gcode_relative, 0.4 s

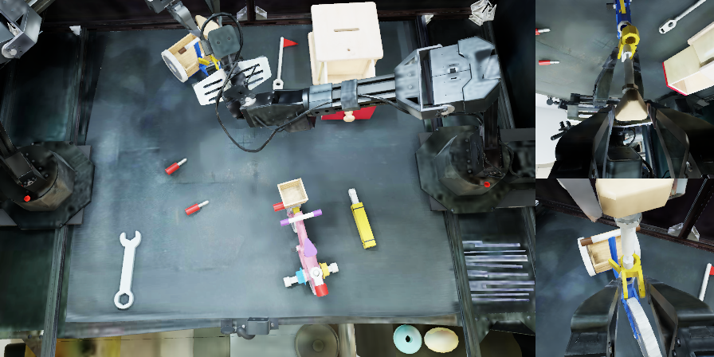R 209 63 155, 80 34 -50, 38 -92 -1, 21. L 222 73 248, -38 -33 -86, 65 -76 1, 33. Camera -290 -27 914, 30 0 -95, -3 -100 -1

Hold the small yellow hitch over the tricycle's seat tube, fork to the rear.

T1 G91 G1 X0.2 Y-0.5 Z-1.4 A0.3 B0.1 C-0.7 S0.0
T2 G91 G1 X-0.3 Y0.4 Z-1.9 A0.0 B0.2 C0.0 S0.0
